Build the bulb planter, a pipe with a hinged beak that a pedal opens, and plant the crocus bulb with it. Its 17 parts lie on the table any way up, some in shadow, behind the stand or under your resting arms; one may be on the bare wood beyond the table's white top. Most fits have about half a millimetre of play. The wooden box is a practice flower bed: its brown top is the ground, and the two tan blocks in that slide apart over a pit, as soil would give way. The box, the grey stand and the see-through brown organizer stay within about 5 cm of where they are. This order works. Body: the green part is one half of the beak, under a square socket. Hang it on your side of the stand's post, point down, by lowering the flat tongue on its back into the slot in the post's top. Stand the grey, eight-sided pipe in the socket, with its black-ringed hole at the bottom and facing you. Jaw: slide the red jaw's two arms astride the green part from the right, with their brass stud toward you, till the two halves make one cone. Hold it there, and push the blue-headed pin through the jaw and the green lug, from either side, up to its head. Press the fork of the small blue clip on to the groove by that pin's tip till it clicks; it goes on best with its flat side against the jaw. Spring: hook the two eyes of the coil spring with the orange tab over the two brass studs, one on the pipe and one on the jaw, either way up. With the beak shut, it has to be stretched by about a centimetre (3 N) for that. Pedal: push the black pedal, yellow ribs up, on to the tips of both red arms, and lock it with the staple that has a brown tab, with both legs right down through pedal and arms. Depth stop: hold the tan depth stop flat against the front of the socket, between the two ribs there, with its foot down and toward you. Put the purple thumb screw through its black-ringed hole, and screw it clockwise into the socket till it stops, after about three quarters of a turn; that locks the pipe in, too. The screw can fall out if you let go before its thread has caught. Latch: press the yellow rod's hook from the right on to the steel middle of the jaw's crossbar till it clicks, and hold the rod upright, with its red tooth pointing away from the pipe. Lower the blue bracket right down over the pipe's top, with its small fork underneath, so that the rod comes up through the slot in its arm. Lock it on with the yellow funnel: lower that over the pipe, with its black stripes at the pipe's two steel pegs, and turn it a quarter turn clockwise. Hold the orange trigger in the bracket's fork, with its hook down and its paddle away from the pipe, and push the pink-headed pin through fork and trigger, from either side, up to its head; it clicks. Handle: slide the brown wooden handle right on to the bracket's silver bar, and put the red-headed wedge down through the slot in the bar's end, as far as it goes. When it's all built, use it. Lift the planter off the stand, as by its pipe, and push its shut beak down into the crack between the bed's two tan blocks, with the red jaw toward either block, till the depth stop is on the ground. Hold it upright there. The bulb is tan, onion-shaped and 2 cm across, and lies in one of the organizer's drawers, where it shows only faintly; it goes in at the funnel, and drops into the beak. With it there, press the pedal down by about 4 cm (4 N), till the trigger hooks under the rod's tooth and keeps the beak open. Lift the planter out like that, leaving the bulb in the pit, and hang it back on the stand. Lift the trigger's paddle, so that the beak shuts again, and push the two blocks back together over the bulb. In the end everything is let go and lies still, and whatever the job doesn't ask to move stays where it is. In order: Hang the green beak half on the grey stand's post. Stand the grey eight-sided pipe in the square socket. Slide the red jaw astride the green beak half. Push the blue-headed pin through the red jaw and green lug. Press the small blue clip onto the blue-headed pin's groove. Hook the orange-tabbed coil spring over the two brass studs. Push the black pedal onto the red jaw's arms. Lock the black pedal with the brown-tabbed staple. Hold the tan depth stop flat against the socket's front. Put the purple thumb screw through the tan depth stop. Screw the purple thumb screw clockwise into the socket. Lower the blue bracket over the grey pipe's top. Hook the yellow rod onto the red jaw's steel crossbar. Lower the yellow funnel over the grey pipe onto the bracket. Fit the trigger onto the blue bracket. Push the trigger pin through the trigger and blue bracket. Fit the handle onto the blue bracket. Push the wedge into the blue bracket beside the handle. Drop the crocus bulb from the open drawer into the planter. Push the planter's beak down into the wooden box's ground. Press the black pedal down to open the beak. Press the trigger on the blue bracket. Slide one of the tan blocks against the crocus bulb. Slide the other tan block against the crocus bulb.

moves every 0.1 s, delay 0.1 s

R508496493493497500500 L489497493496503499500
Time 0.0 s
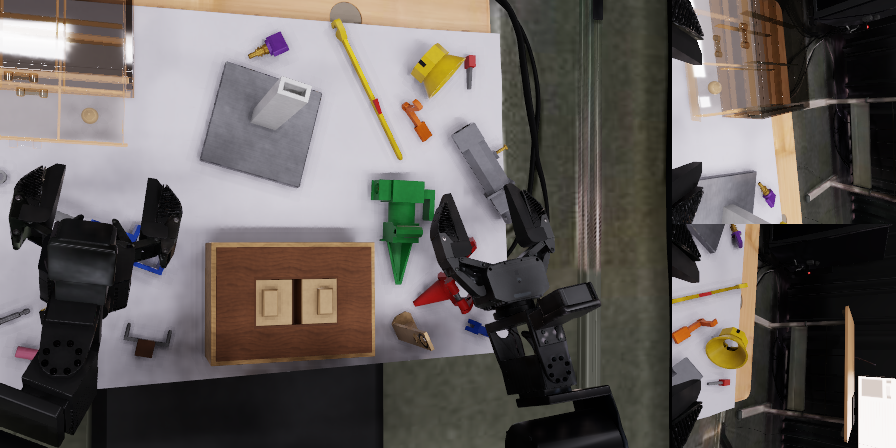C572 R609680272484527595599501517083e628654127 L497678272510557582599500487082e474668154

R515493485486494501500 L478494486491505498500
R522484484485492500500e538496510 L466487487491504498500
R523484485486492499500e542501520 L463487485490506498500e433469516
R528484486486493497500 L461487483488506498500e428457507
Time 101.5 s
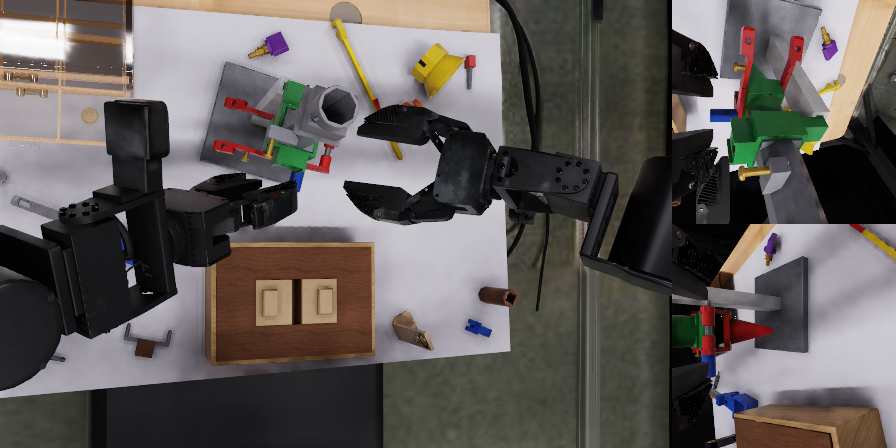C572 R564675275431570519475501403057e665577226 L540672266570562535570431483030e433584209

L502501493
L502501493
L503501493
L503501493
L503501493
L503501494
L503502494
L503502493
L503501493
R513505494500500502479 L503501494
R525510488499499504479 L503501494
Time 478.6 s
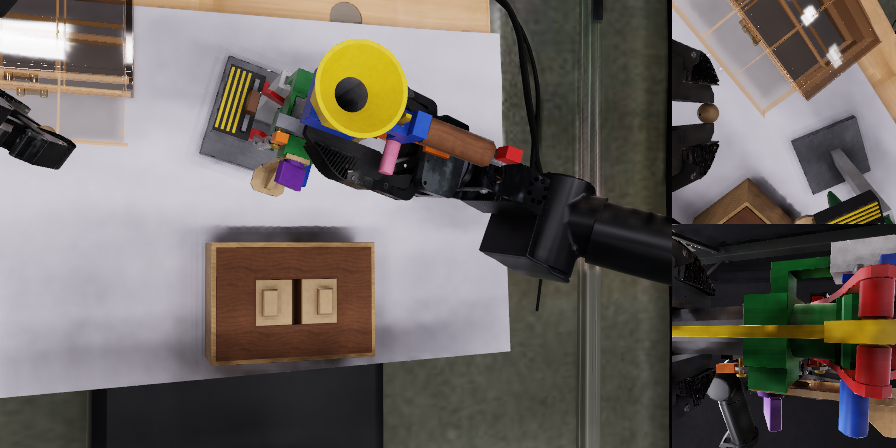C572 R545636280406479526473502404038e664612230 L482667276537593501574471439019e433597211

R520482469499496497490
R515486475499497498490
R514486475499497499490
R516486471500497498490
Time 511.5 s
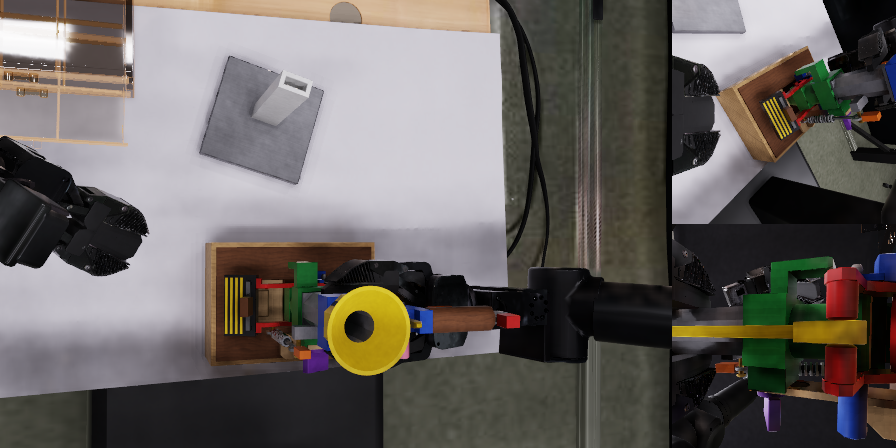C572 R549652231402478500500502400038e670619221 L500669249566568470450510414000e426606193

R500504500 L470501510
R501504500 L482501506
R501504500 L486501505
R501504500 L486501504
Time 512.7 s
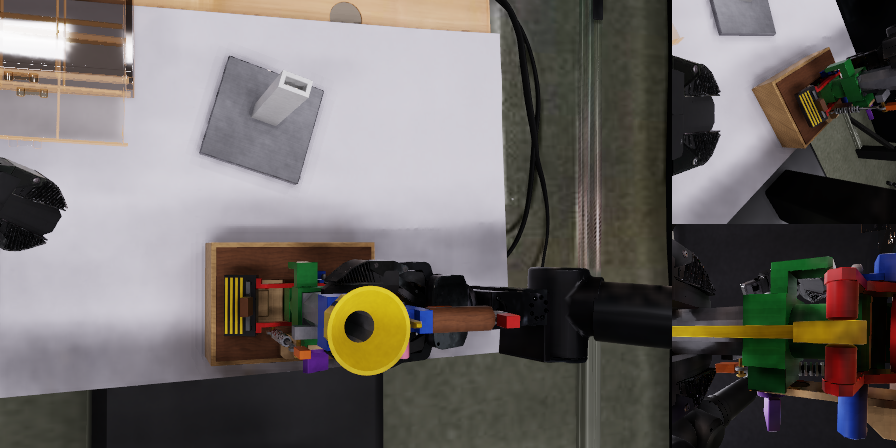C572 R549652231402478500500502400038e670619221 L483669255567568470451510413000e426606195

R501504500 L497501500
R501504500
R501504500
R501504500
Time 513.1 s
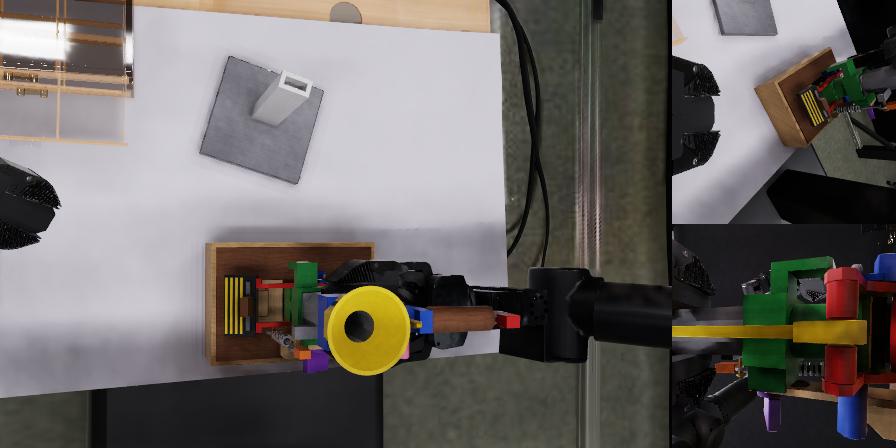C572 R549652231402478500500502400038e670618221 L483670255567568470451510413000e426606195

R500504500
R500504500
R501504500
R501504500
R501504500
R501504500
R500504500
R500504500
R501504500
R501498500
R500492500
R500487500
R500482500
R500477500
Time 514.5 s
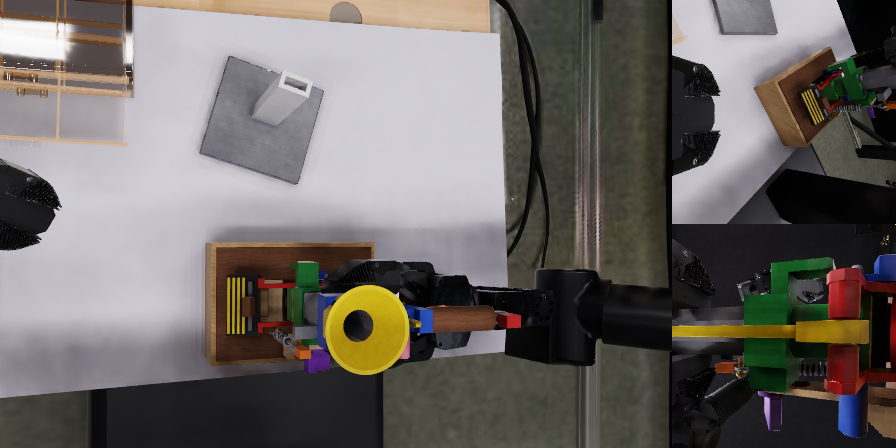C572 R549651231402482500500501400038e672616220 L483670255567568470451510413000e426606195

R500474499500500504490
R500474499500500504490
R499475499
R499472500
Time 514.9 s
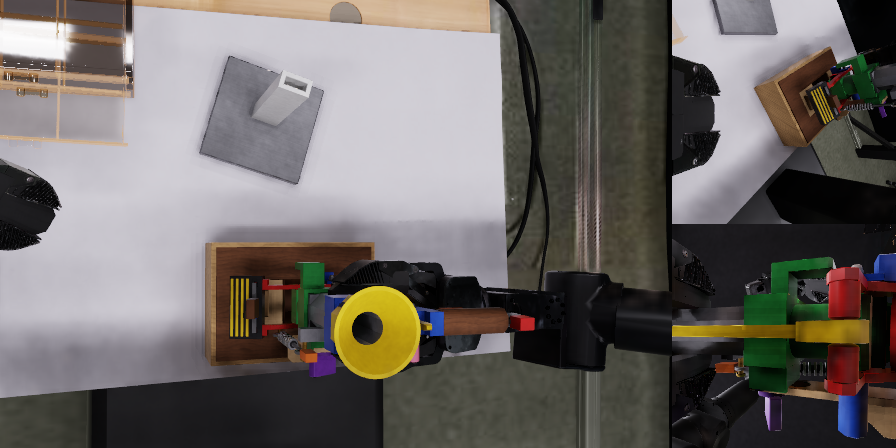C572 R549645231402481500499501400038e674612217 L483670255567568470451510413000e426606195

R499468499
R507467502501502501490
R514468505501504499490
R523471512500508497490
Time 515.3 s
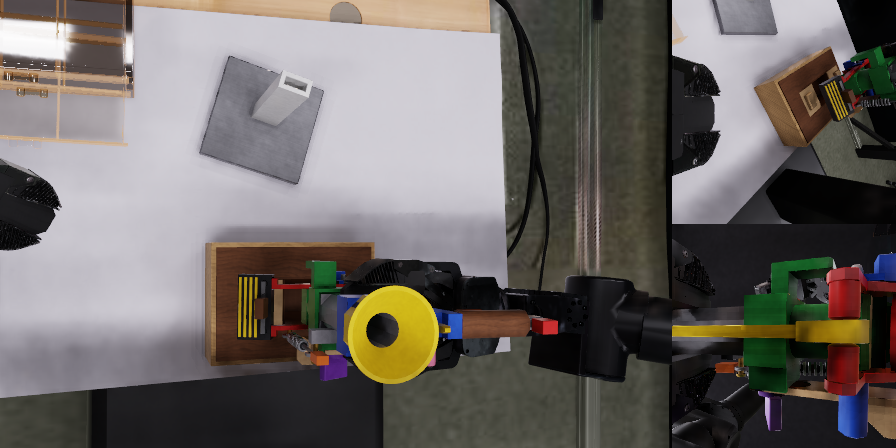C572 R552638233401484503496501400038e679608208 L483670255567568470451510413000e426606195

R527473514501510497490
R520477511501508499490
R512481517502508502490
R510483527503510503490
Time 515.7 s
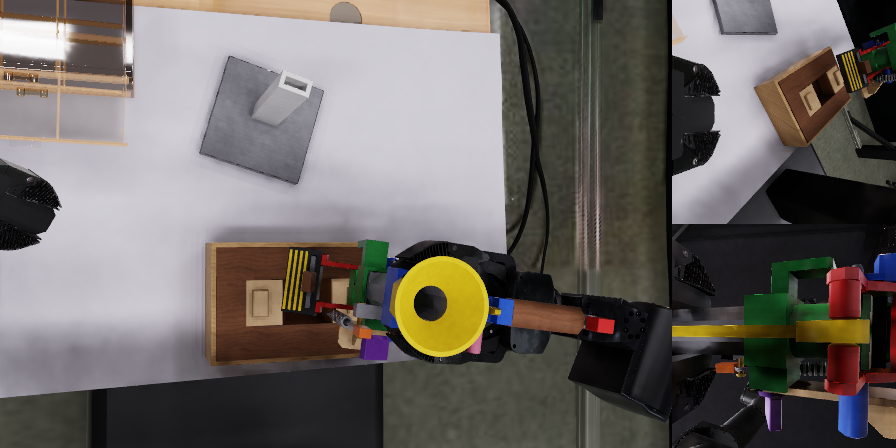C572 R560633239402490516484501401038e686605191 L483670255567568470451510413000e426606195

R508486523502508503490
R500488524502504504490
R492490529503503506490
R492493524502502505490
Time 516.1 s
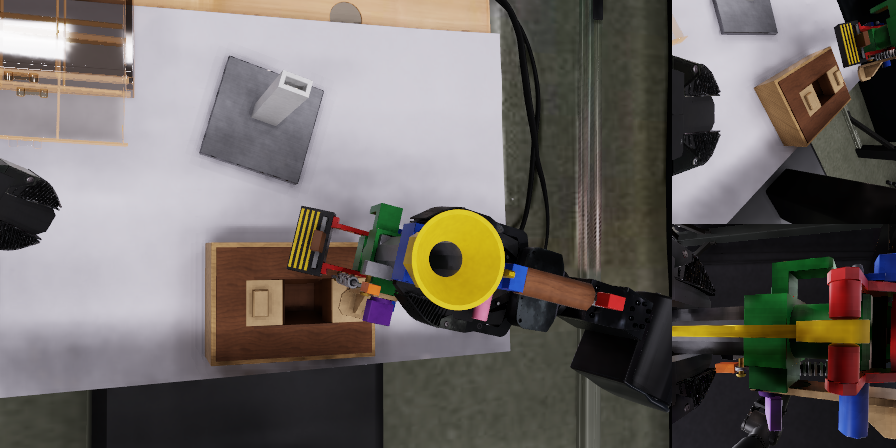C572 R561632251404486525475502403038e684604197 L483670255567568470451510413000e426606195

R489494521501501504490
R485492527502501505490
R487490523502501505490
R487491522502500504490
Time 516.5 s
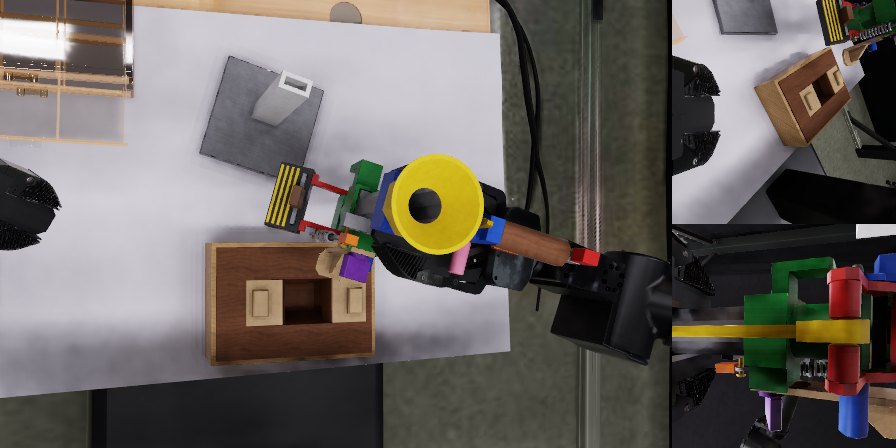C572 R556633260405483526473502404038e678603213 L483670255567568470451510413000e426606195

R484490526501500505490
R486488522502500504490
R486490522502500504490
R484490526501500504490
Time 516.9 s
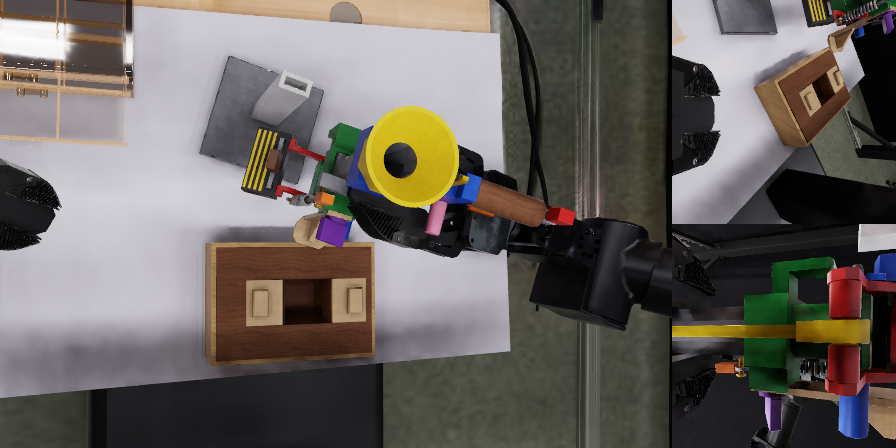C572 R550633270405481527473501404038e671604223 L483670255567568470451510413000e426606195

R486489522501500503490
R488489517502500503490
R489491517502500503490
R490490516501500503490
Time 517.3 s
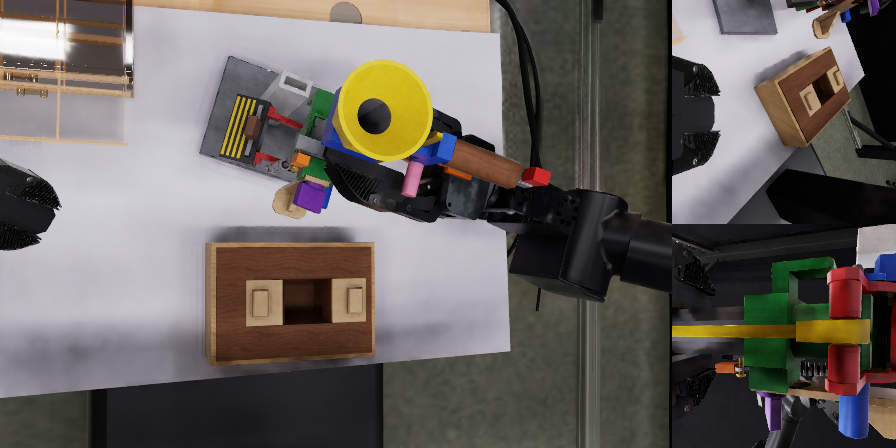C572 R545634278406481527472501404038e665605230 L483670255567568470451510413000e426606195

R493489513501500503490
R493489509502500503490
R496489506502500503490
R498491503501500503490
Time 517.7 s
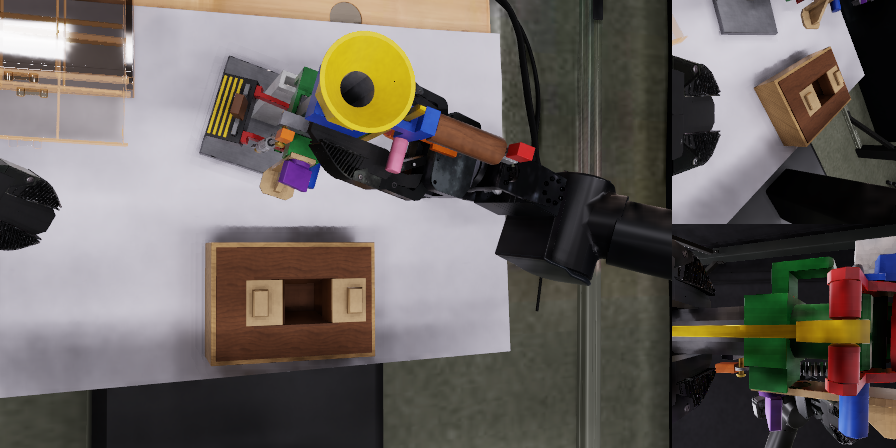C572 R542634282406480527472502404038e662606233 L483670255567568470451510413000e426606195

R500494501
R499496500
R499496500
R499496500
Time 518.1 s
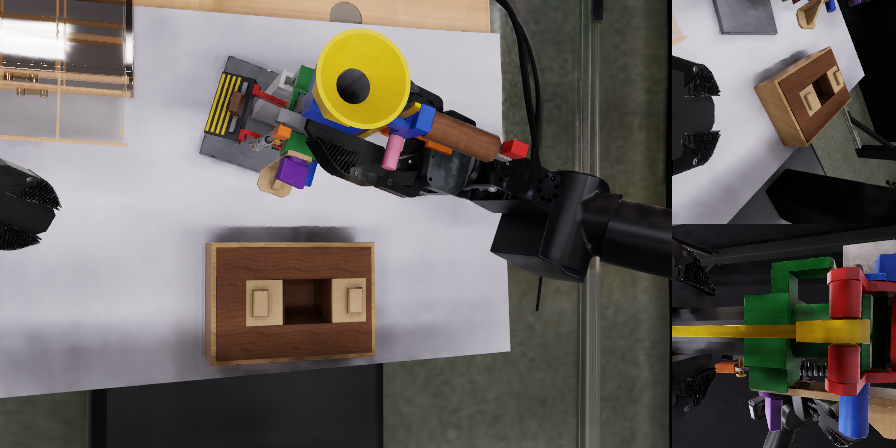C572 R542637282406481527472501404038e661608234 L483670255567568470451510413000e426606195

R500493500501500503490
R500490500
R500489500
R500489500
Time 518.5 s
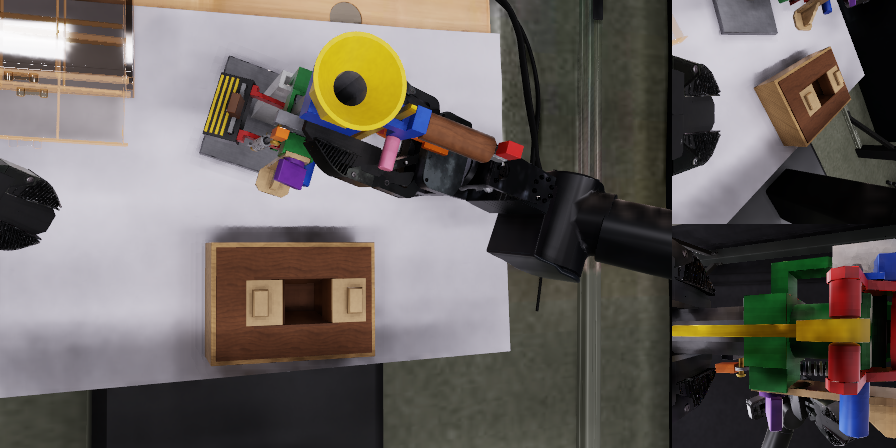C572 R542638282406480527472501404038e661609234 L483670255567568470451510413000e426606195

R499489500
R499489499
R500489500
R500489499
R500489499
R500489500
R500489500
R500489500
R500489500
R500489500
R499491500
R499494499
R500496499
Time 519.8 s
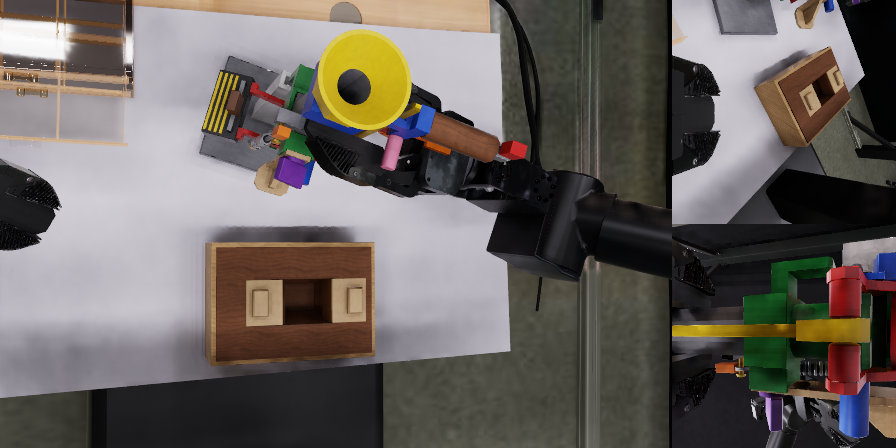C572 R542636282406479527472501404038e661608234 L483670255567568470451510413000e426606195

R500497500
R500497500
R500497500
R500497500
R500497500
R500497500
R500498500
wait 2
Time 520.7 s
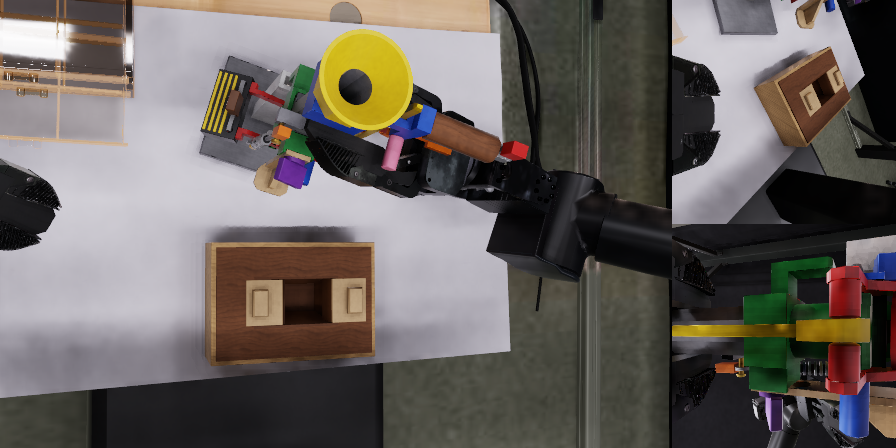C572 R542635282406478527472501404038e660609234 L483670255567568470451510413000e426606195

hold
R500502500
R500505501
R500507501
R500505500
hold
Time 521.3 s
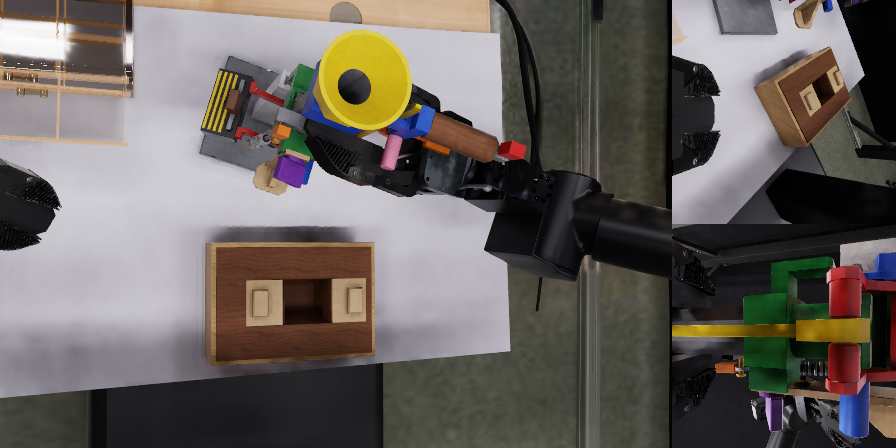C572 R542636283406478527472501404038e660610234 L483670255567568470451510413000e426606195

hold
hold
R499501499
R499502499500499501490
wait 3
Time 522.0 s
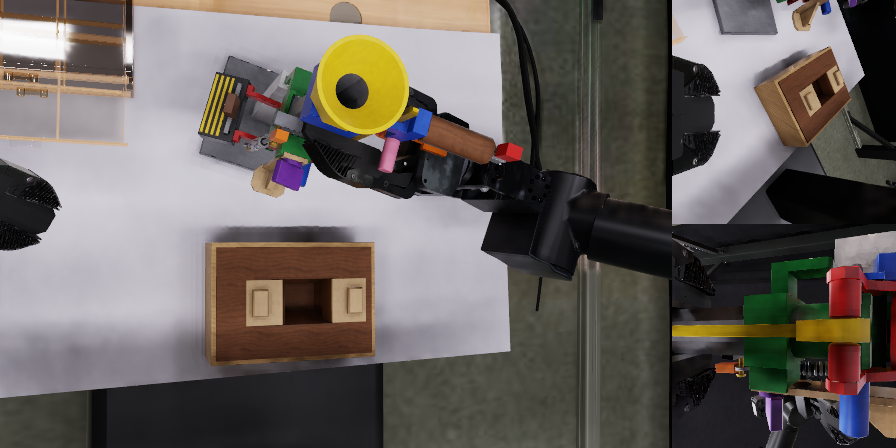C572 R542637282406477526473501404038e659610234 L483670255567568470451510413000e426606195

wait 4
R500499501
hold
hold
hold
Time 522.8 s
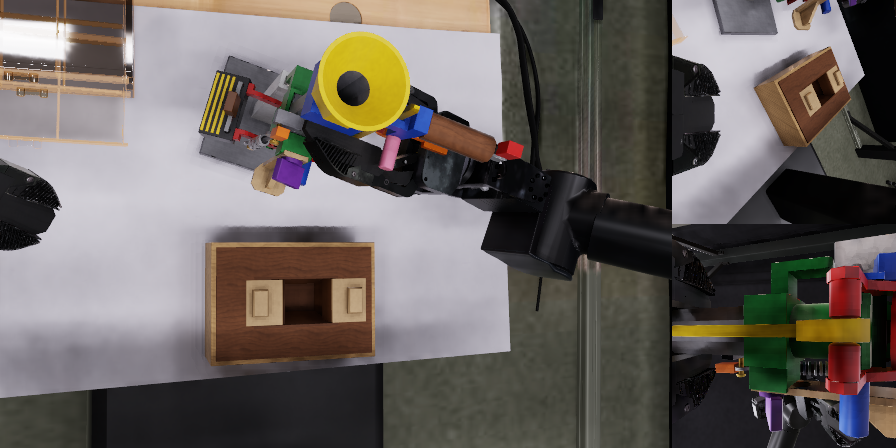C572 R542637283406477526473501404038e659611234 L483670255567568470451510413000e426606195

hold
R501500500
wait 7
R500502500
R500505500
R500506499
R499507498
R499507499
R499508500
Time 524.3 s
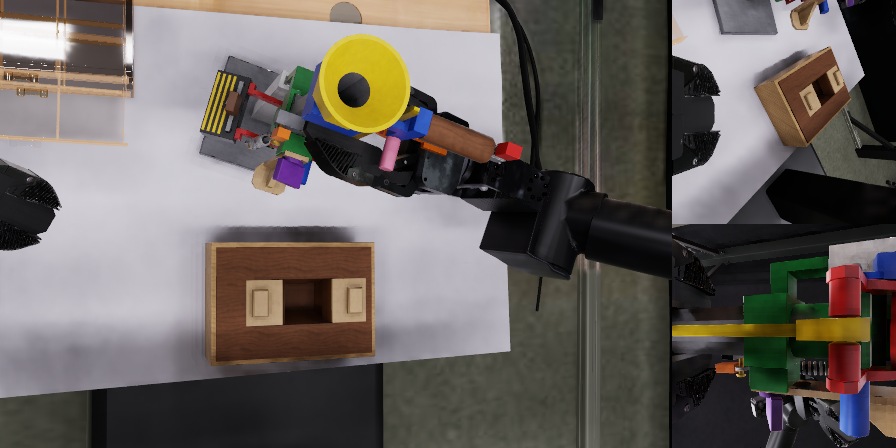C572 R542638282406477526473501404038e659611235 L483670255567568470451510413000e426606195

R500506500
R500504500
hold
hold
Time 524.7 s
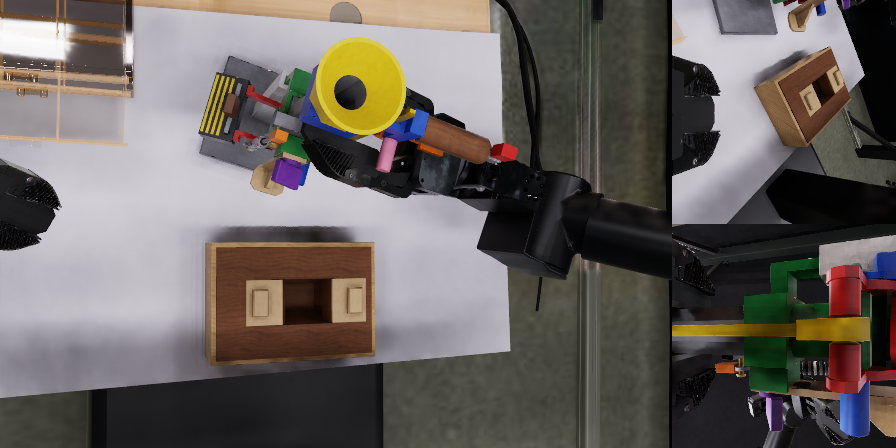C572 R542640282406477526473501404038e659612235 L483670255567568470451510413000e426606195

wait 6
R500503500
R500506500
R500505500
R500505500
R500505500
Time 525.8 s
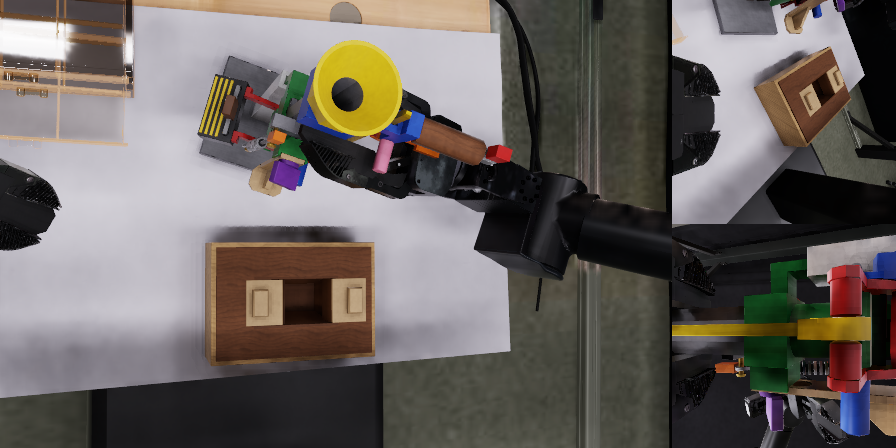C572 R542642282406477526473501404038e658614235 L483670255567568470451510413000e426606195

R500504500
hold
hold
hold
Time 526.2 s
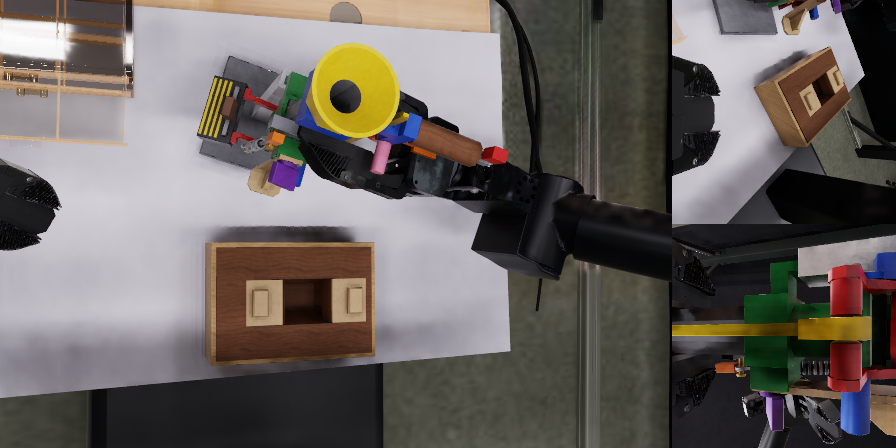C572 R542643282406477526473501404038e657615235 L483670255567568470451510413000e426606195

hold
R500502500
R500505500
R500507500
R500507500
R500504500
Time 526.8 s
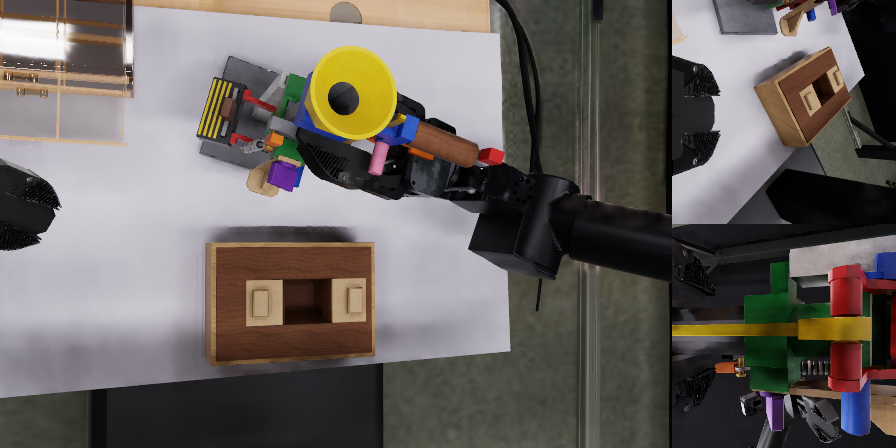C572 R542645282406477526473501404038e657616235 L483670255567568470451510413000e426606195

R499503501
R499502501
R499502501
R499503501
R499503501
R499502501
R500502501
R500502501
R499502501
R499502501
R500502501
R500502501
R499502501500501499516
R499502501500501499516
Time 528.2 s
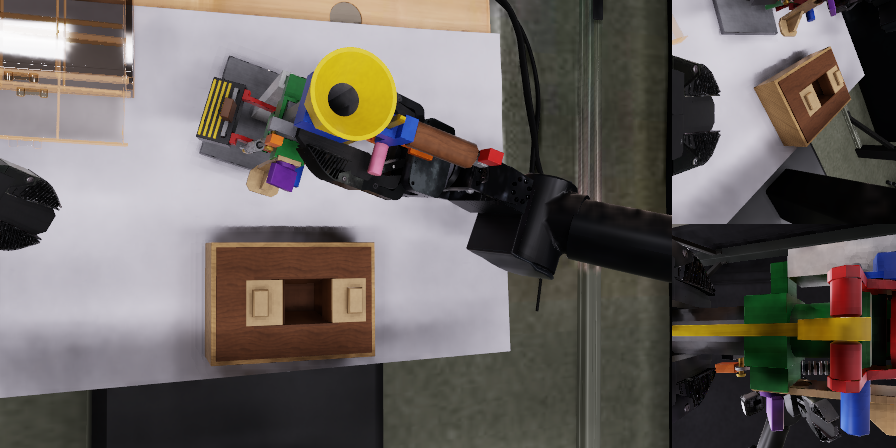C572 R542645282406476526473502404038e657616235 L483670255567568470451510413000e426606195

R500502501500500499514
R500505499499500499507
R500505500
R500505499
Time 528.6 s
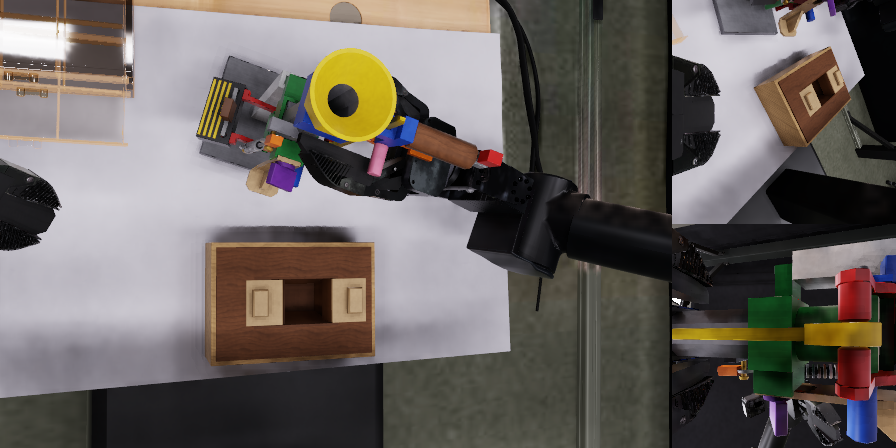C572 R542644283407476527472502404052e657616235 L483670255567568470451510413000e426606195

R499505498
R500506498
R508507496
R517508493500499499500
R527512490
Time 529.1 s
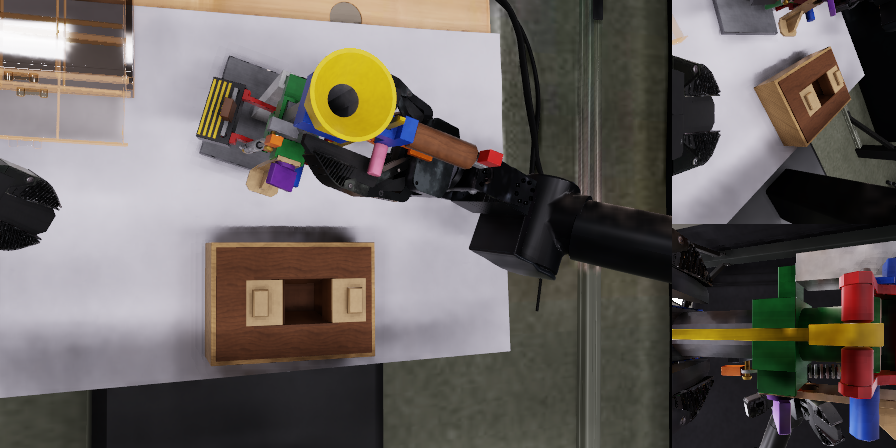C572 R546644282407475526472502404052e659616234 L483670255567568470451510413000e426606195

R532516489
R522515493
R519513493
R520511492
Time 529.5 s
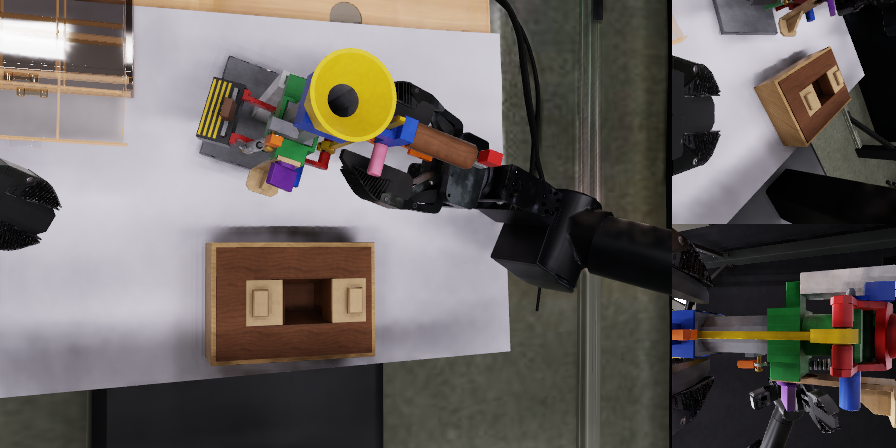C572 R555646279407475526473503404052e664617229 L483670255567568470451510413000e426606195

R522514493
R513511496
R511510497
R511510496
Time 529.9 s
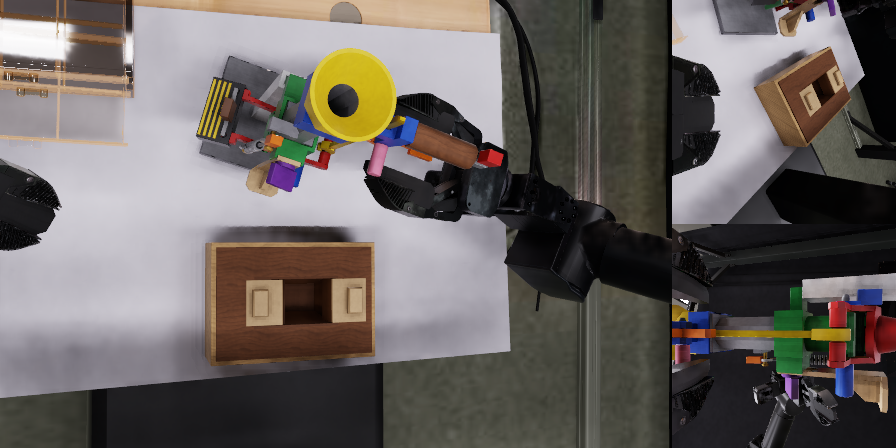C572 R562648277407475526473503404052e666617226 L483670255567568470451510413000e426606195

R512511496
R509510496
R508509497
R508509497
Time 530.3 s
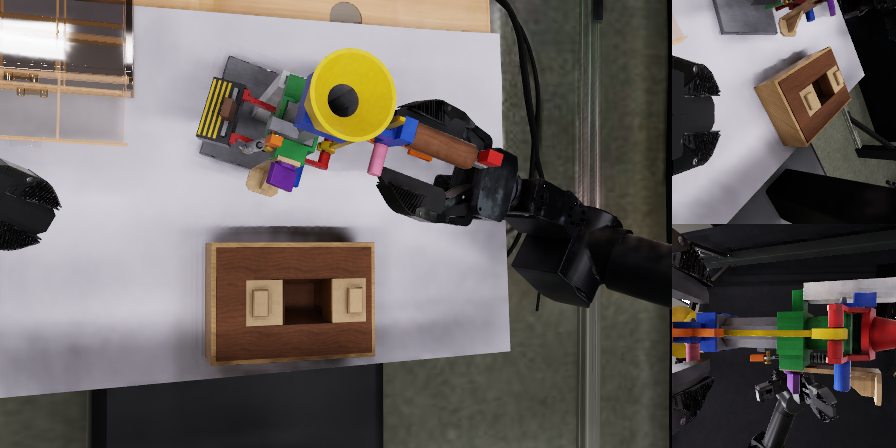C572 R565649276407475526473503404052e668617224 L483670255567568470451510413000e426606195

R508509497
R508509497
R505509498e504505493
R502508499e503504494
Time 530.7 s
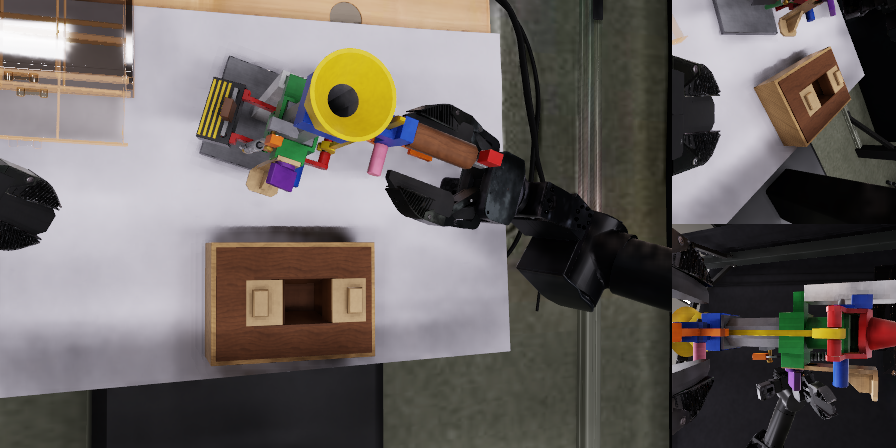C572 R568650275407475526472503404052e669617223 L483670255567568470451510413000e426606195

R500506499
R500506498
R500506498
R499506498
R499506498
R499506498
R499506499
R499506499
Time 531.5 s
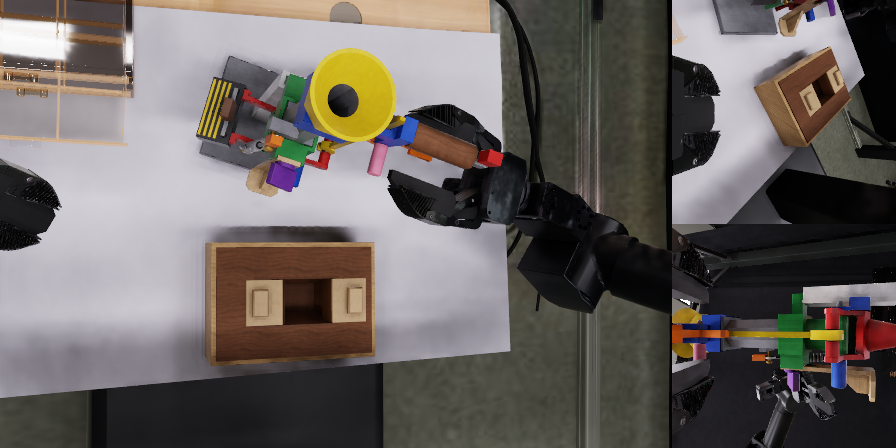C572 R568650276407475526472503404052e670618222 L483670255567568470451510413000e426606195

R500505499
R500504499
R500504499
R500504499
R500504499
R500504499
R500503499
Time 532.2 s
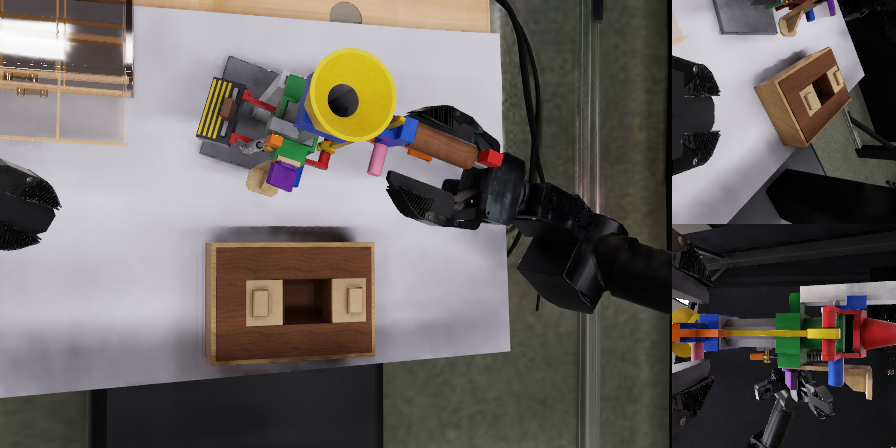C572 R568651275407476526473502404052e670618222 L483670255567568470451510413000e426606195

hold
hold
hold
R513503496501500506460
R523504493503500510460
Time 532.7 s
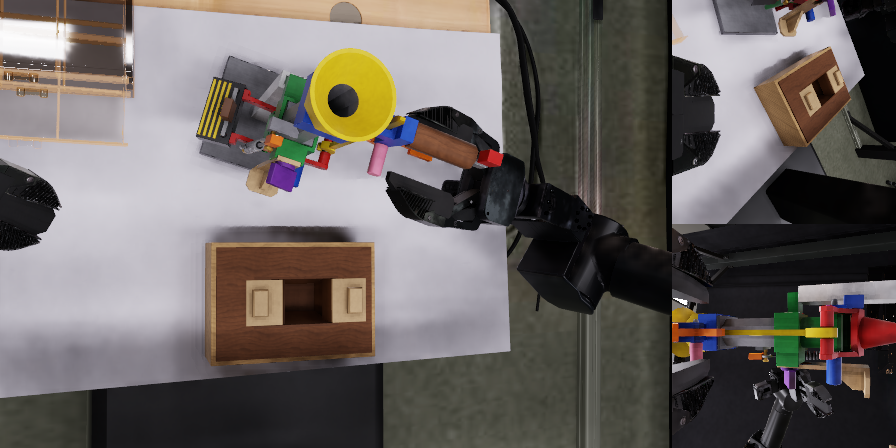C572 R570650275407472526473502404045e669620222 L483670255567568470451510413000e426606195

R524508492503500509460
R513504496502500505474
R510503497502500505486e501517488
R512501497502500506500e502519485
